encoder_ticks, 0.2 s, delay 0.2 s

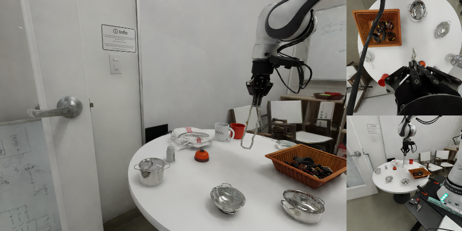R joints 1 18 -11 -113 8 132 11, 605 -98 281, 3 4 -100, 43 90 4, 7. Camera 430 639 403, 61 -75 -25, -78 -63 1
2056,2250,1919,759,2136,3549,2175,7

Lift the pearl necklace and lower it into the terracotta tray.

2055,2127,1882,683,2073,3493,2192,0
